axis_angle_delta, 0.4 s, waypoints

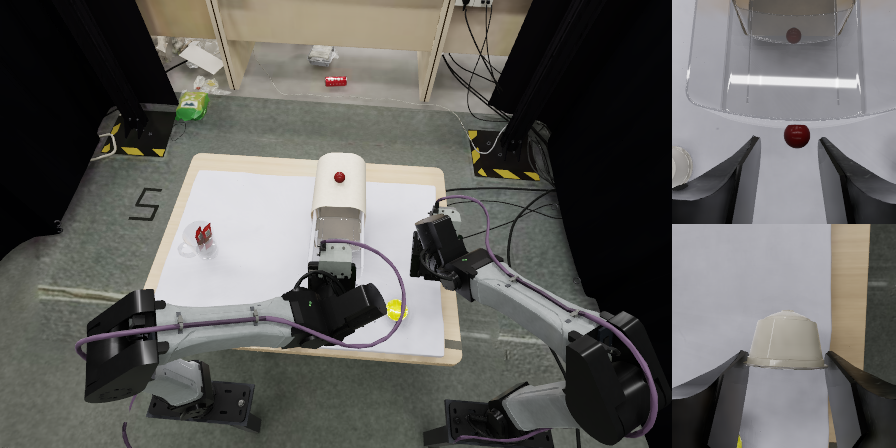R 317 -171 87, 63 -3 -78, -2 -100 2, 52. L 237 50 138, 86 2 -50, 3 -100 1, 40. Camera -88 25 880, 54 3 -84, 7 -100 1

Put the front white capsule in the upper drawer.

right position: -0.7 1.0 1.0; rotation: 0.26 0.37 -0.89 0.1; gripper: 3.0
left position: -3.1 0.8 -0.8; rotation: 0.44 0.89 -0.16 2.1; gripper: 7.8
